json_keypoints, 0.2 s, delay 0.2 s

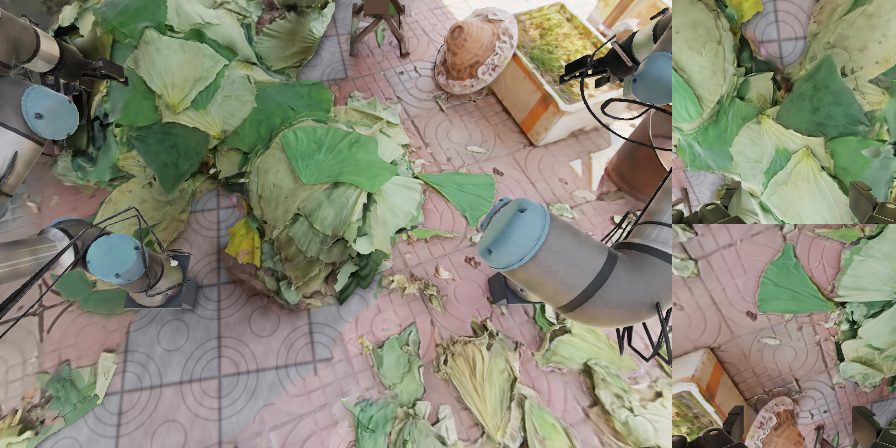R 373 -569 568, 43 10 -90, 1 99 12, 88. L 381 563 575, 46 -9 -88, -2 99 -11, 87. Camera -286 17 1196, 42 0 -91, -1 -100 -1
{"right": {"points": [321.3, -581.1, 675.4, 372.0, -622.1, 561.2, 373.2, -515.3, 574.0]}, "left": {"points": [324.9, 573.8, 680.8, 379.5, 615.9, 568.9, 381.6, 509.5, 581.2]}}

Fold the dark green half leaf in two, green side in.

{"right": {"points": [332.6, -500.6, 562.6, 361.2, -497.1, 436.6, 371.7, -410.9, 478.1]}, "left": {"points": [345.4, 488.8, 585.8, 384.7, 499.2, 460.8, 402.6, 403.0, 504.3]}}
